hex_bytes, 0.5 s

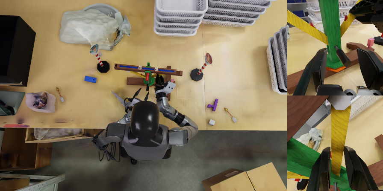R 87 1178 367, -6 19 98, 75 66 -8, 17. L 3 1210 288, 48 1 87, 87 6 -48, 42. Camera 1340, 0 98 22, 100 0 0

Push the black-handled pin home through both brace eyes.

800800800800800800FFF72F83B82DA498517CC7AF
